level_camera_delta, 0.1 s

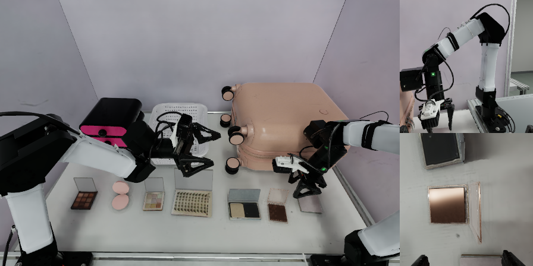R 309 580 380, -37 92 -10, 15 16 97, 60. L 32 375 361, 94 -24 -24, -24 0 -97, 91. Camera 682, 0 67 75, 100 0 0

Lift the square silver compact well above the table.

R538491498508499498508 L500500500500500500501
